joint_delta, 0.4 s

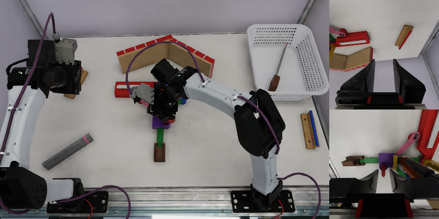R joints 44 112 90 -46 -19 -41, 287 18 78, 2 47 -88, 100 -3 1, 36. L joints 0 75 77 -53 3 8, 319 303 223, 63 -6 -77, 14 99 4, 38. Camera -177 -14 929, 50 3 -87, 0 -100 -3

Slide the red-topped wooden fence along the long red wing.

R613450439641618600552 L542650587538543571499
